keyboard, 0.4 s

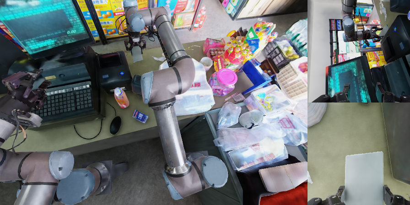R -97 730 683, 4 98 -18, -98 0 -21, 67. L -376 400 252, 15 24 96, -11 97 -22, 49. Camera 812, 3 92 38, 100 -4 0

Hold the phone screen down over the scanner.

R> r4 w1 x40 L> s1 i1 q1 l1
